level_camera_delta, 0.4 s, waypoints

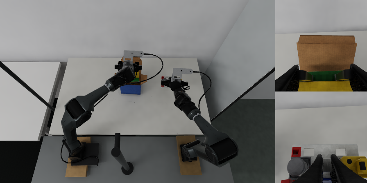R 205 813 524, 5 64 77, 100 0 -7, 14. L -47 757 589, 1 65 76, 100 1 -3, 68. Camera 1014, 0 88 48, 100 0 0

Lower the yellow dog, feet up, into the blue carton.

R500500500500500500486 L504516512491505499483
